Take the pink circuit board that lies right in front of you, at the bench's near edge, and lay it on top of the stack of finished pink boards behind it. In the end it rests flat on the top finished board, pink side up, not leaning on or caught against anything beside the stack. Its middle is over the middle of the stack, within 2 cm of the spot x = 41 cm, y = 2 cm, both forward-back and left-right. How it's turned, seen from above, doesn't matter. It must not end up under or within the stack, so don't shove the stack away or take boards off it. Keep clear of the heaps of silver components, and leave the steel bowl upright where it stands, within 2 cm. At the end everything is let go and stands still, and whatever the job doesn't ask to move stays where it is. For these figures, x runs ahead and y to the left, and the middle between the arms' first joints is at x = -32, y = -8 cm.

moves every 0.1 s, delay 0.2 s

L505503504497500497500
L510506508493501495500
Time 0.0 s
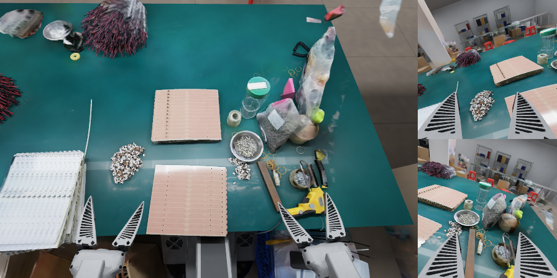C568 R571639260495541591595473517119e554595099 L441635259495537593595530493118e394571118

L517506515490502492489
L522509520487502489489e497542527
L522505525487502489489e493543544
L521503528488502490494
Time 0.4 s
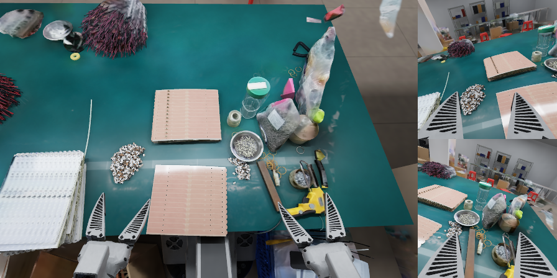C568 R571639260495541591595473517119e554595099 L447641261501550586598517488109e393576123

L521504529487503489489e483514568
L521504530487503489492e482494571
L517505531487502490490
L515504530487501490494
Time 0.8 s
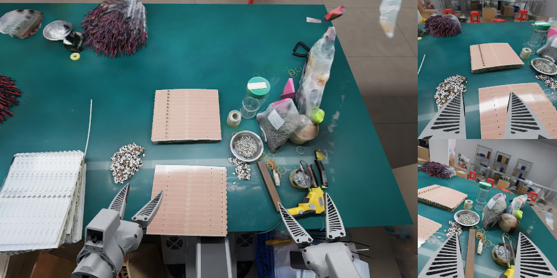C568 R571639260495541591595473517119e554595099 L459647269518568571598492483092e387585146

L515504530487501490490
L516504530488501489493
L514501532489500489490
L514500533489500490493
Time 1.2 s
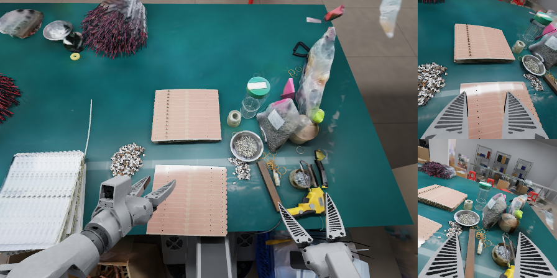C568 R571639260495541591595473517119e554595099 L469654276533578553594470485079e383577170

L514493539490500489489e511528545
L522492539489501487493e517539547
L528497532488502486490
L526499530487502487493
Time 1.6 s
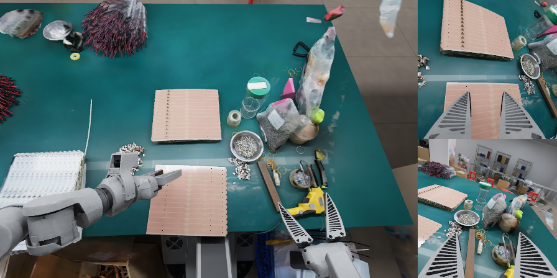C568 R571639260495541591595473517119e554595099 L476659284547581536588452493064e386578189

L525502527486502487490
L525502527487502487493
L525504524488502487491
L524506520489501488494e535491547
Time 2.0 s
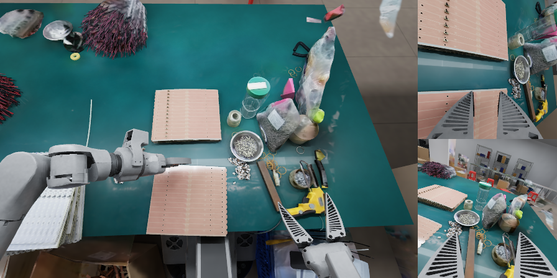C568 R571639260495541591595473517119e554595099 L485663294562576518577437503050e396585208

L515503512494501493500e521487530
L504502511
L502512505500500499500
L503515500
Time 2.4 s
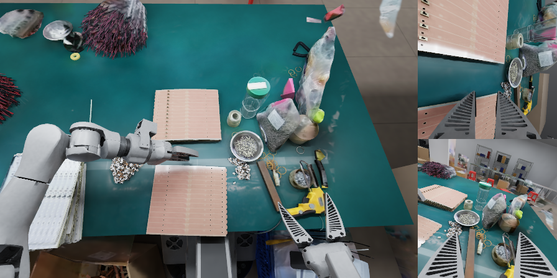C568 R571639260495541591595473517119e554595099 L490666299570570511570429509044e405584221

L503512499e506495507
L502506499e503490507
L496502507
L498502505
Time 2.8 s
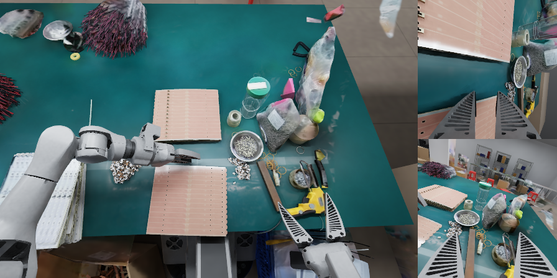C568 R571639260495541591595473517119e554595099 L491673298571570509570429509044e407584223

L499506501
L500506501e504494506
L500506501e504492507
L498499507
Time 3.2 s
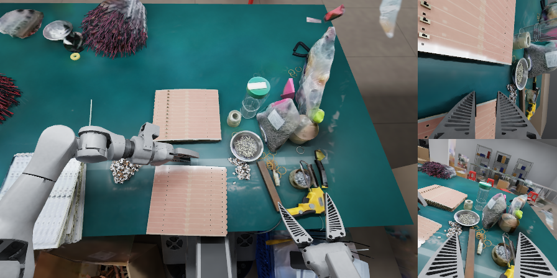C568 R571639260495541591595473517119e554595099 L491674298571570509569429509044e407583224

L499500504
L499504502
L499504501e504495506
L500502500e503494505
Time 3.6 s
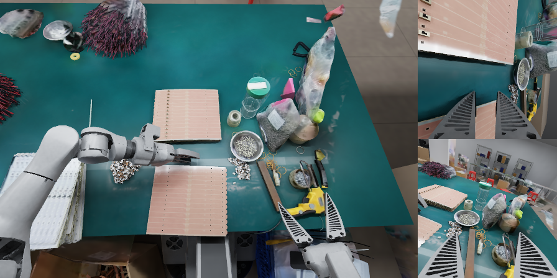C568 R571639260495541591595473517119e554595099 L491675299571570510569428509044e407581225

L500500500
L500500500
L500496499
L500496500
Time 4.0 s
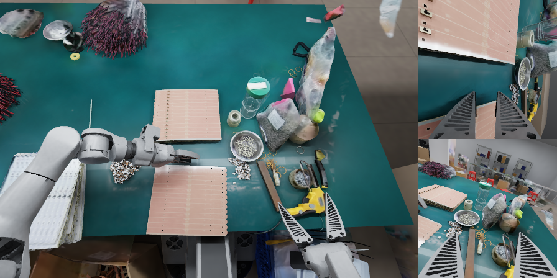C568 R571639260495541591595473517119e554595099 L491676298571570510569428509044e407580225

L499497502
L500498502
L500498502
L500486502
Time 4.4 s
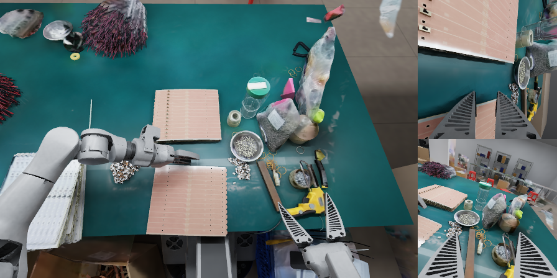C568 R571639260495541591595473517119e554595099 L491675298571570510569429509044e406580224

L500473502
L499481502
L498494502
hold
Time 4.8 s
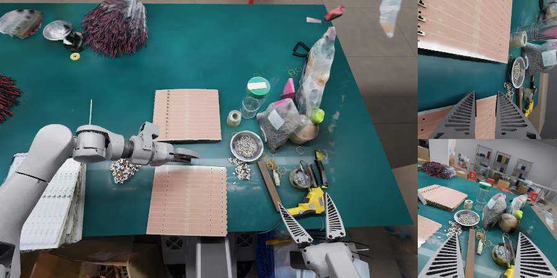C568 R571639260495541591595473517119e554595099 L491669298571570510569428509044e405578224

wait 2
L500493501499500500500
L500486502
L499496502
L498506502
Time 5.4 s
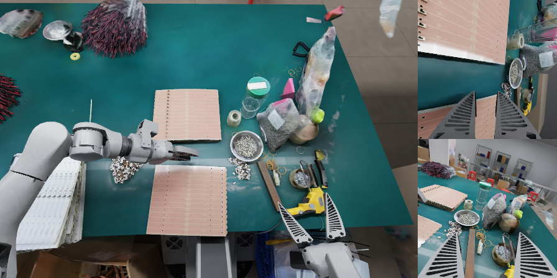C568 R571639260495541591595473517119e554595099 L491666299571570510569428509044e405578224

L500514500
L501515498e506498506
L501514497e505496506
L498508504
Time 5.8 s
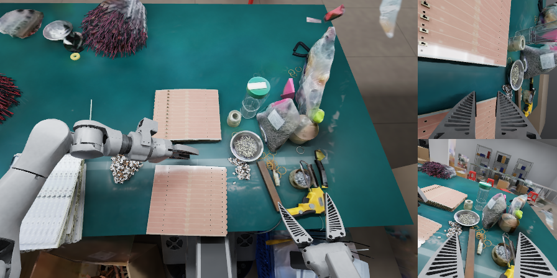C568 R571639260495541591595473517119e554595099 L491669299571570509569429509044e406577225

L499505503
L500507499
L500508499
L500508499
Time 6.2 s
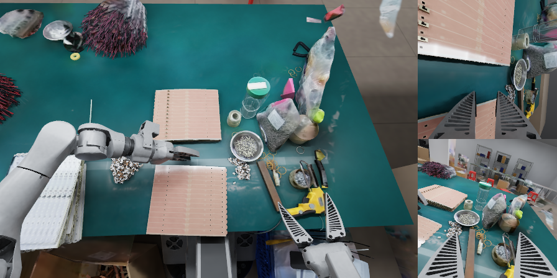C568 R571639260495541591595473517119e554595099 L491672300571570510569428509044e407576227

L500508499e504496505
L500506498e503494505
L498499504
L500500500
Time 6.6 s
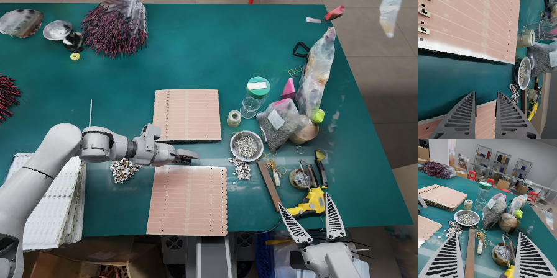C568 R571639260495541591595473517119e554595099 L491675299571570509570429510044e408577227

L500500500
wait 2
L500488499
L500476499
L499482500
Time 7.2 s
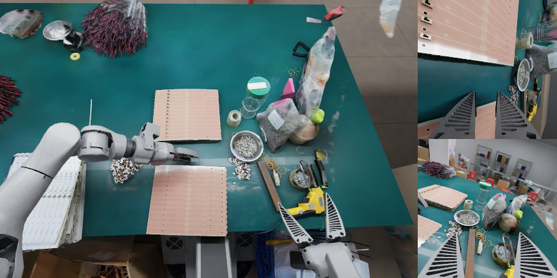C568 R571639260495541591595473517119e554595099 L491674300571570510569429510044e408576227

L498495499
L500500498
hold
hold
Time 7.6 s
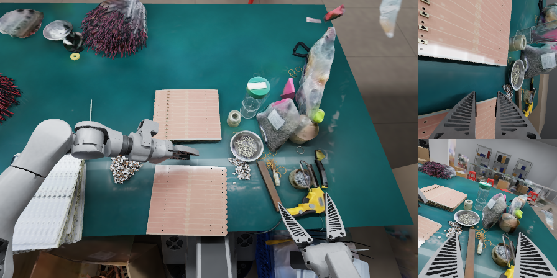C568 R571639260495541591595473517119e554595099 L491669300571570510569429510044e406574226

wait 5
L500493499
L500486499
L498495500
L498506499
L499513499
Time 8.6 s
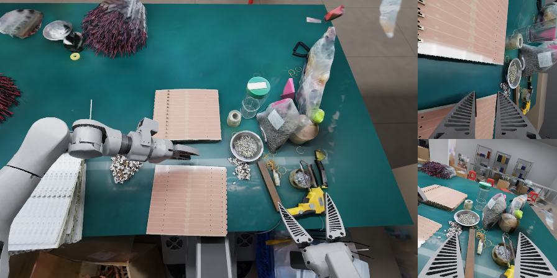C568 R571639260495541591595473517119e554595099 L491666299571570509569428509044e405574226

L499515501
L499514502e505499505
L500511502e505498505
L498505507
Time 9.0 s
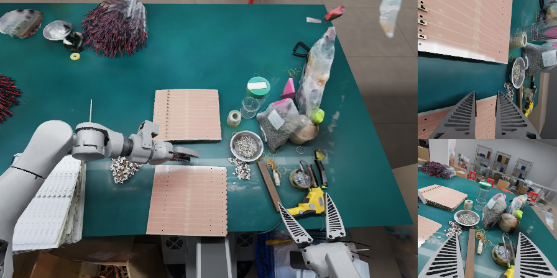C568 R571639260495541591595473517119e554595099 L491671298571570508569429509044e406575226

L498505505
L498507502
L499508501
L499508502
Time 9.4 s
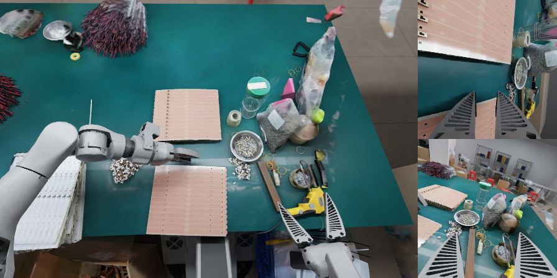C568 R571639260495541591595473517119e554595099 L491673298571570509569428509044e407574227

L499506502e503496504
L499505501e503495504
L499500506
L499501504
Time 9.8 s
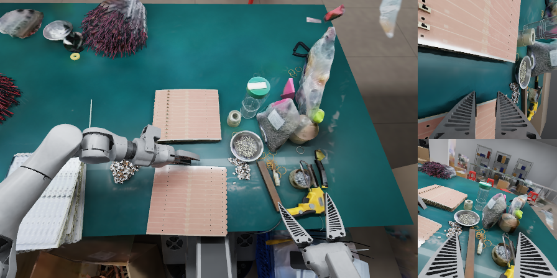C568 R571639260495541591595473517119e554595099 L491676298571570508570429509043e408574228

L498502503
L498502503
L498501502
L498501502
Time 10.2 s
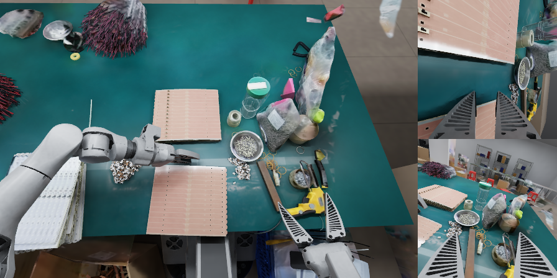C568 R571639260495541591595473517119e554595099 L491676298571570509569428509043e408574228

L498502502
L499501501
hold
hold
hold
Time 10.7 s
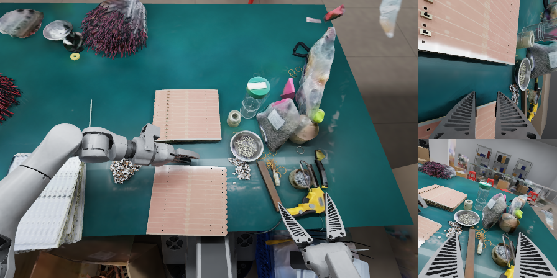C568 R571639260495541591595473517119e554595099 L491676299571570509569429509043e408574228

L500501497
L500501493
L500500487
L499500482
L498500482
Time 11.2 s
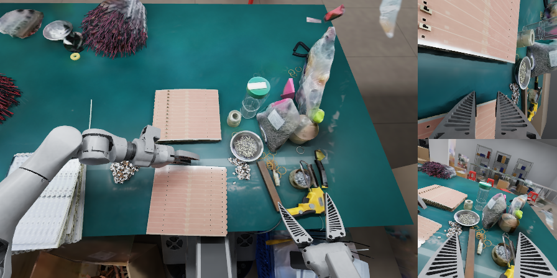C568 R571639260495541591595473517119e554595099 L491676297571570509569429509043e406574227

L498501484
L499501487
L499500489
L499500492
